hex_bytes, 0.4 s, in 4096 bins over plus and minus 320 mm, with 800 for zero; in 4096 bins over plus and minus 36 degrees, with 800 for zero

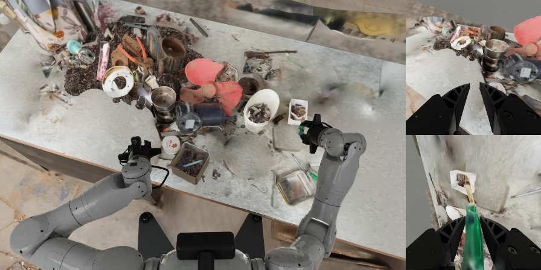R 397 1055 530, -22 77 60, -6 60 -80, 28. L -226 1027 457, -14 64 76, 98 0 18, 29. Camera 1219, 0 90 43, 100 -1 0

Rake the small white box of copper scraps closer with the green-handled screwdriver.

7F88797A47B9818797FFF8008008008008008009FD
